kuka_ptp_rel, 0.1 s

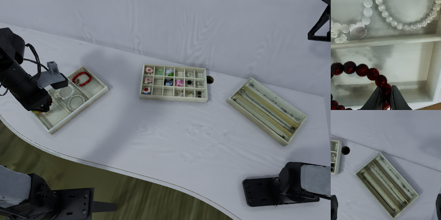R joints -12 76 99 -84 -7 -11, 273 -348 321, 49 1 -87, 2 -100 -1, 98. L joints 11 99 63 -57 0 57, 277 364 51, -5 -1 -100, -72 -69 4, 10. Camera -22 31 593, 45 -6 -89, -6 -100 3

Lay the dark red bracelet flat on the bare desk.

L: GRIP(5.4)
